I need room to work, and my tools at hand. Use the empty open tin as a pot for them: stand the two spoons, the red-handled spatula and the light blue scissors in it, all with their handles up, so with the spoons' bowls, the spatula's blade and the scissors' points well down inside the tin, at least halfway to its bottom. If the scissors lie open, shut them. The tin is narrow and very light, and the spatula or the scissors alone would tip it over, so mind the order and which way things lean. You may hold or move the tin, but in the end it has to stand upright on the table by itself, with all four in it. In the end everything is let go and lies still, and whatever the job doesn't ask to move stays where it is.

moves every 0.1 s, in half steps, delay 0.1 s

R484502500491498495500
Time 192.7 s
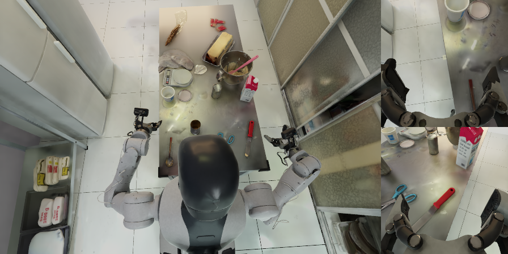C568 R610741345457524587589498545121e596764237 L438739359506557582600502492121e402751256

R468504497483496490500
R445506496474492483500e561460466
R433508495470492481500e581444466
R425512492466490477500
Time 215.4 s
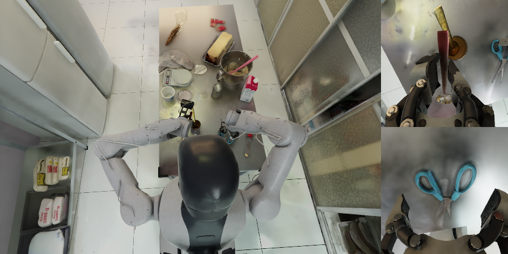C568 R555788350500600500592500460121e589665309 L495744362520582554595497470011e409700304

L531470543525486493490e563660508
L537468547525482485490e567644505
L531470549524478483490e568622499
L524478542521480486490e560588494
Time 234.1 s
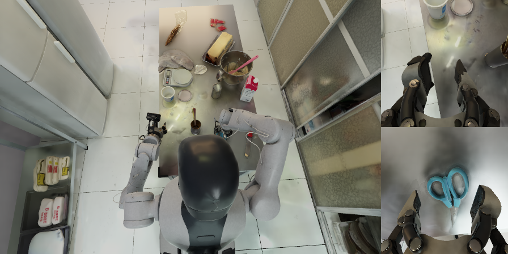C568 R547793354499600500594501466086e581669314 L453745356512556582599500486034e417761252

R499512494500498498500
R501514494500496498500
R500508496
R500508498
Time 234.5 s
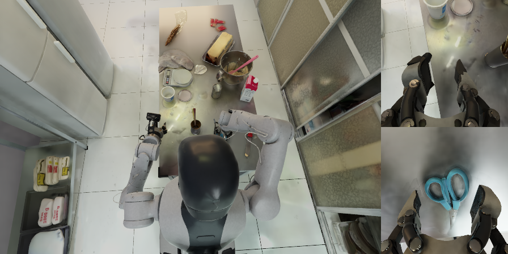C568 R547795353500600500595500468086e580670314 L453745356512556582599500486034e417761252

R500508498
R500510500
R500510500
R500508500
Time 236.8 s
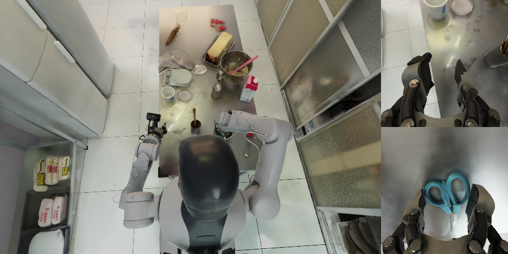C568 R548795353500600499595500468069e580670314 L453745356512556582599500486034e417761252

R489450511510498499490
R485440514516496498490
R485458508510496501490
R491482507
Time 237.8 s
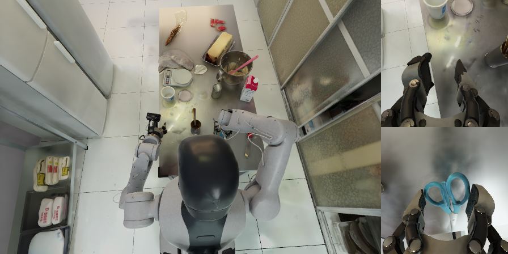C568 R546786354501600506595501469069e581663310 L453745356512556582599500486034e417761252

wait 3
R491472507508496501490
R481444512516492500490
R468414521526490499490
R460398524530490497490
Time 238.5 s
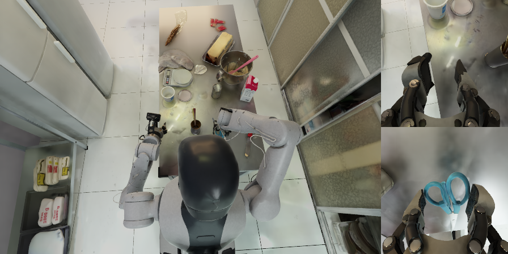C568 R543776357501599516596504473069e581657306 L453745356512556582599500486034e417761252

R451394529534488497490
R445396532536486496490
R439406532536486496490
R435410537538484496490
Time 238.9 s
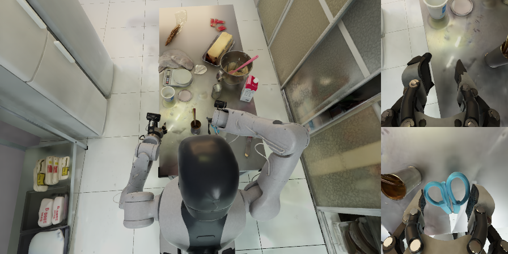C568 R532756363500592540598507483069e578648298 L453745356512556582599500486034e417761252

R433422535538484496490
R433428535538486496490
R433440533536486496490
R433446531536486496490
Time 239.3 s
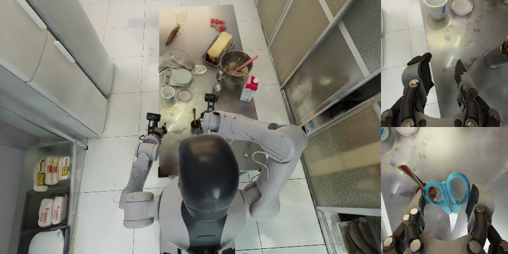C568 R519740371497577563600508495069e572643294 L453745356512556582599500486034e417761252

R437454529536486496490
R439460528536486496490
R454474521532488497490
R467488511524490498490
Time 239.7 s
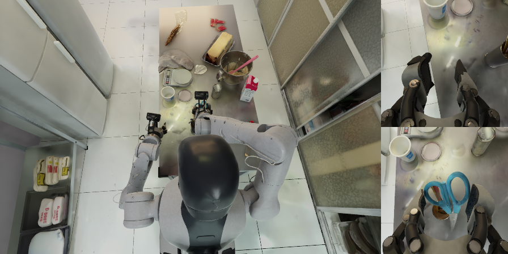C568 R507731378492558581600506505069e565643294 L453745356512556582599500486034e417761252

R476496504516492496490
R480498504512494497490
R486498503508496499490
R488500503510496499490
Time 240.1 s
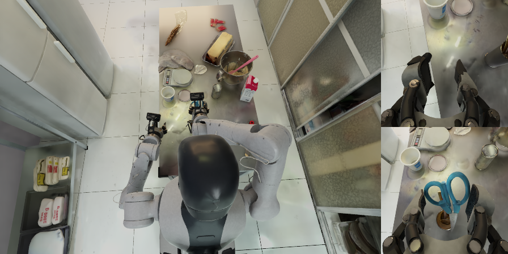C568 R504730379490551585599504510069e561644294 L453745356512556582599500486034e417761252

R488498503514494499490
R488502501514494499490
R490502503514496497490
R490502503514496497490
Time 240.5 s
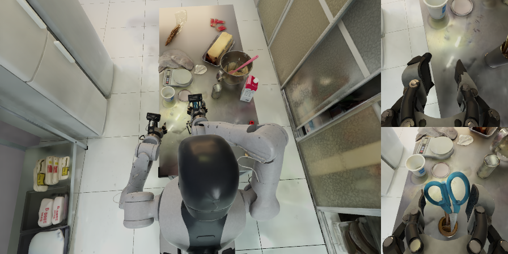C568 R501728380487541590599502513069e559645295 L453745356512556582599500486034e417761252

R496504500508496497490
R502506500
R502504502
R502504502
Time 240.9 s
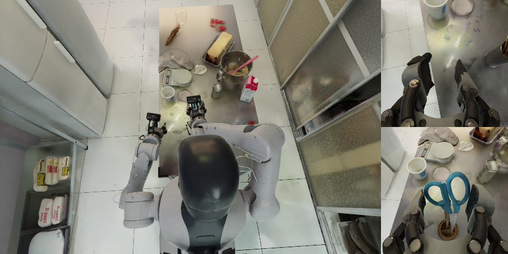C568 R500728380486538591599501515069e557645296 L453745356512556582599500486034e417761252

R502504502
hold
hold
hold
hold
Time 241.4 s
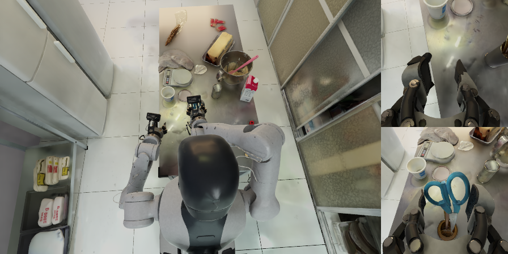C568 R500729380486538591599500515069e557646297 L453745356512556582599500486034e417761252

hold
R498516498498500502490
R496530498
R501552492
R503564488500502500490
R504574479
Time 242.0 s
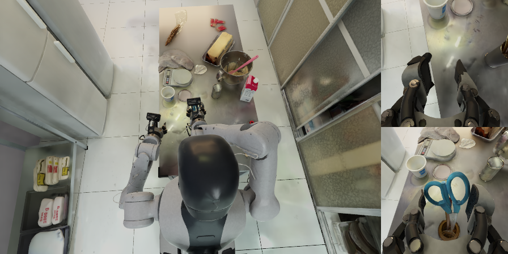C568 R500736379486538591599502514069e555650300 L453745356512556582599500486034e417761252

R502568478e494542537
R502546484e505532528
R503538490
R499534492
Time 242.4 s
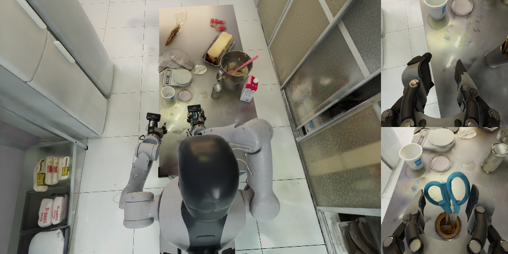C568 R501747376486538591599502514069e553657306 L453745356512556582599500486034e417761252

R501534492
R501528494
R502522498e508522517
R500518498e512522517
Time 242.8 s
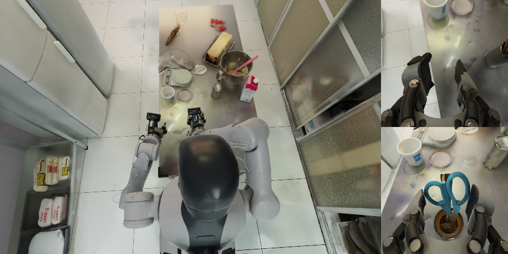C568 R501752375486538591599501515069e552660308 L453745356512556582599500486034e417761252

R500516498
R498512498
R500512498
R500510500
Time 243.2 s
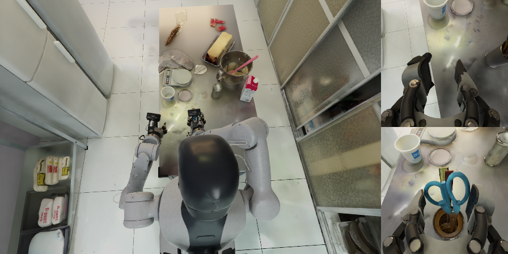C568 R501755375486539591599502514069e553664311 L453745356512556582599500486034e417761252

R500508500
R500506498e511510509
R500504498e513510509
hold
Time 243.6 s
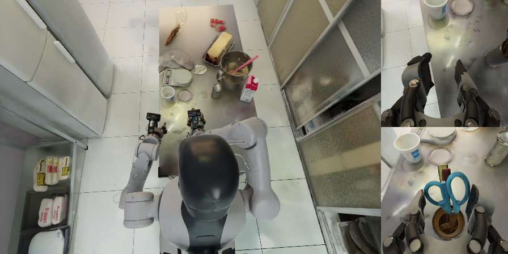C568 R501756375486538591599501515069e553665311 L453745356512556582599500486034e417761252

hold
hold
hold
R500502498498500500526
R500502498498500500526
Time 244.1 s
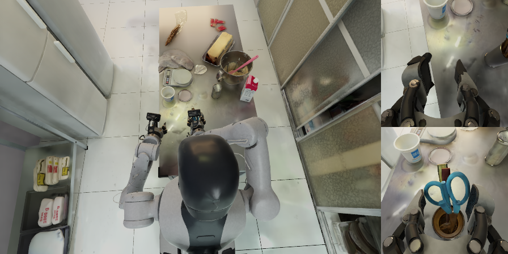C568 R501756375486539591599502514072e554666312 L453745356512556582599500486034e417761252

R500500500500500500521
R500498500500500500505
hold
hold
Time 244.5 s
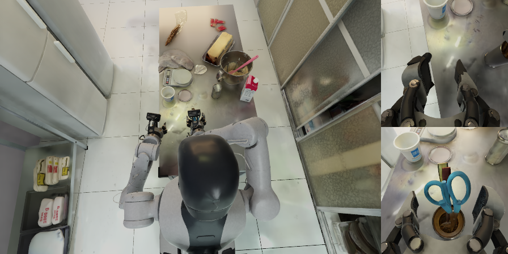C568 R501757375486539591599502514094e555664311 L453745356512556582599500486034e417761252

hold
R504490481498502500500
R510480463494502501500
R516476456482504502500
R526478459470508503500
R541478466466510503500
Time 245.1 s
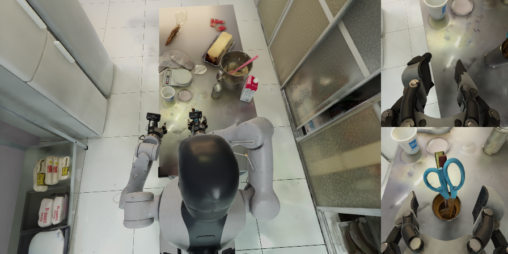C568 R504754366489552585599503510094e561659308 L453745356512556582599500486034e417761252

R553482472468510503500
R564490481472510503500
R571496487474510503500
R567500491480508502500
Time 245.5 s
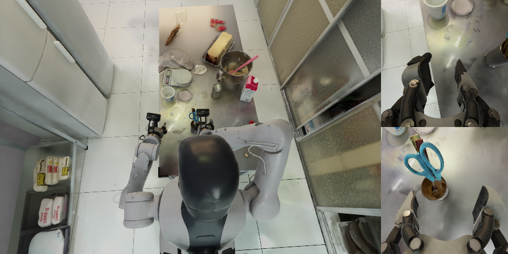C568 R516754360493570571600506503094e574652303 L453745356512556582599500486034e417761252

R566504497482508502491
R572510499480508500491e545484471
R578510500482508500494e545484469
R577510502484508500493
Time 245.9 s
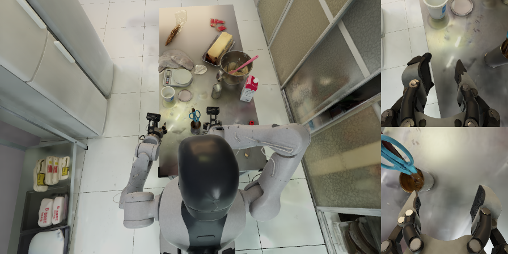C568 R530755359496579561600506498085e585650298 L453745356512556582599500486034e417761252

R577514502484508502494
R575514504484506502500
R577514506486508501495
R575516508486508501495
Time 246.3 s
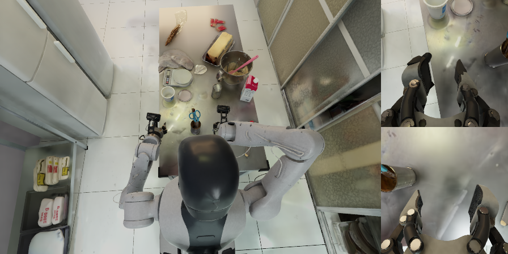C568 R544759359498586551600506494078e593650294 L453745356512556582599500486034e417761252

R575518506486506501500
R575518508486506501495
R575520508486508501495
R575520510486508501500
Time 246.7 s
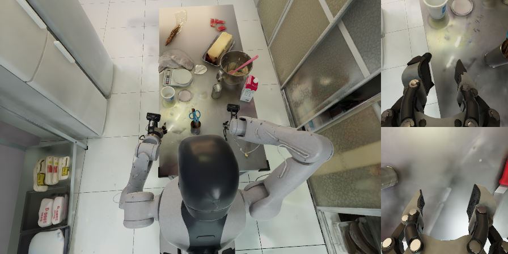C568 R558763360498591541599506490071e599651291 L453745356512556582599500486034e417761252

R573522511486506499495
R575522510488506499495
R573524509486506499500e524520502
R573530507484506500494e525526508
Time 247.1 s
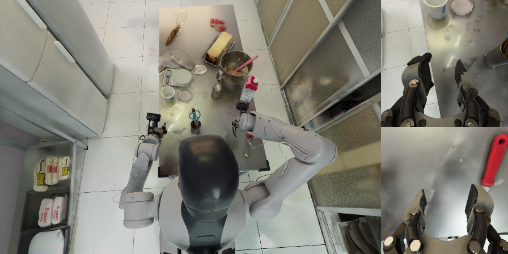C568 R573767361500595532599505487066e603653291 L453745356512556582599500486034e417761252

R571532509484508502495
R571532509484508502500
R571534509484506500500
R567536507484506500500
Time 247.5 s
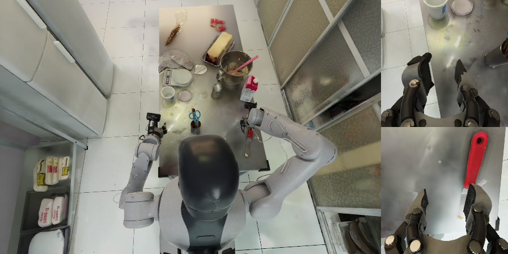C568 R586773363499598521598504482061e605658294 L453745356512556582599500486034e417761252

R557534506484506500500
R545526506488504499500
R532526503488504499500
R524524502488504499500
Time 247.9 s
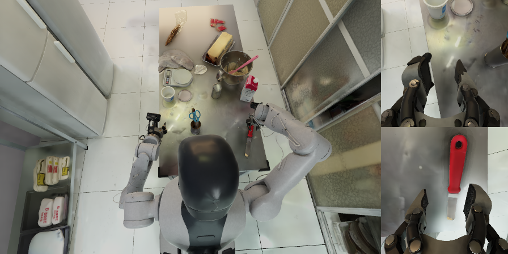C568 R595779364499599511598503479061e605663299 L453745356512556582599500486034e417761252

R518522502490504499500
R512518503492502499500
R510516501492502501500
R508512501494502501500
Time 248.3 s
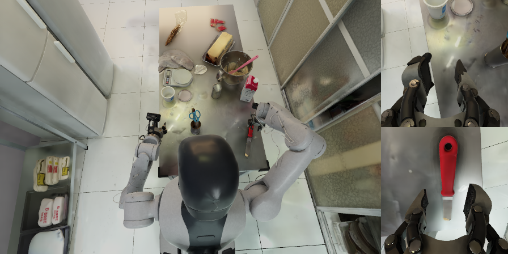C568 R598782364500600504597501476061e604667302 L453745356512556582599500486034e417761252

R508512503494500501500
R506512503494500501500
R508512503494502499500
R504506502
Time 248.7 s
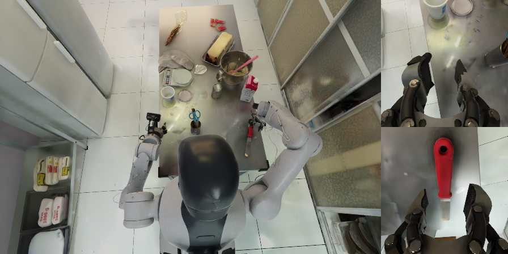C568 R599784364500600500597500475061e603669304 L453745356512556582599500486034e417761252

Re506506499
Re508504497
hold
hold
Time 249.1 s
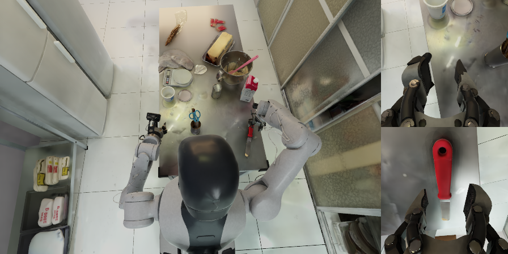C568 R599784364500600499597500475061e603671305 L453745356512556582599500486034e417761252

hold
R498516498
R496530498502500500500
R492540499
R492542497
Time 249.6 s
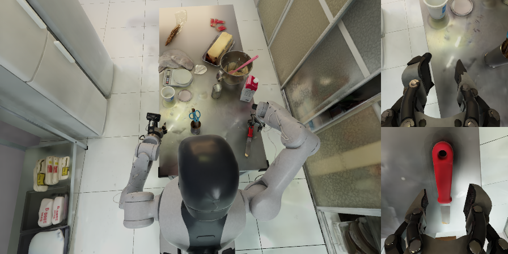C568 R599789364500600500597500475061e603673306 L453745356512556582599500486034e417761252

R496536498
R498528500
R498516502
R498510502
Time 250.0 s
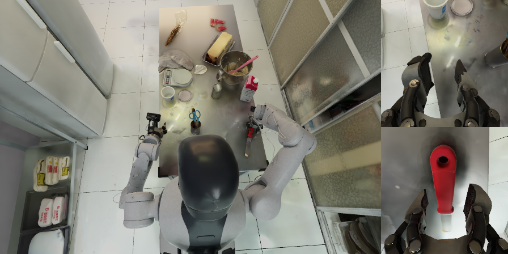C568 R598795364500600500597500475061e603676308 L453745356512556582599500486034e417761252

R498504502502498500460
R496502502502498500460
R498500500500498500460
R498498502502500500469
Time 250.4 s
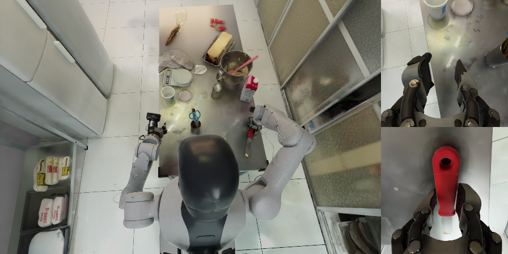C568 R598796364500600500597500476032e603677308 L453745356512556582599500486034e417761252

R498498502502500500469
R498498502500500500469
R498478502
R494458503502500500490
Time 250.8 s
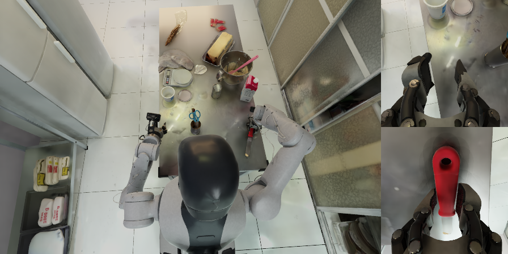C568 R598794364500600500597500476032e604674306 L453745356512556582599500486034e417761252

R481426508516496500490
R469402509528490503490e539434434
R455392509533490505490e544436421
R443394510533490507490
